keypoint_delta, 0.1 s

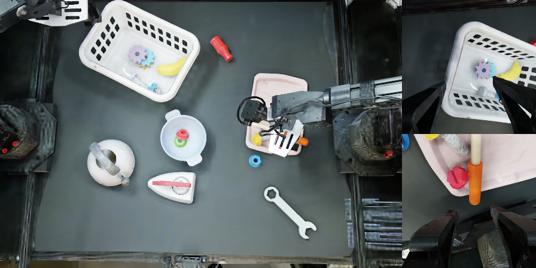R 236 925 194, 34 94 -6, 38 -8 92, 41. L -280 806 455, 32 87 39, 95 -28 -14, 61. Camera 998, -1 98 21, 100 1 0

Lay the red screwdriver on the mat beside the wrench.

R526535503482502500480509492 L500500500
